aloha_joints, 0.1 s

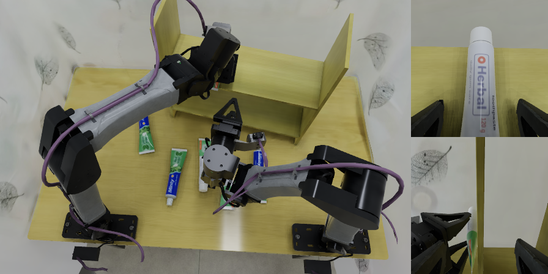R joints 70 103 44 61 83 88, 275 -34 230, 98 -22 1, 1 -1 -100, 58. L joints -45 104 93 -32 -26 -24, 405 9 260, 77 -16 -62, -19 -98 2, 62. Camera -102 2 893, 41 4 -91, 5 -100 -2
[-0.782, 1.819, 1.615, -0.558, -0.448, -0.411, 0.69, 1.228, 1.803, 0.770, 1.070, 1.449, 1.529, 0.65]

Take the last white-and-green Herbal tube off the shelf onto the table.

[-0.777, 1.822, 1.582, -0.535, -0.427, -0.398, 0.63, 1.228, 1.803, 0.769, 1.070, 1.449, 1.529, 0.66]
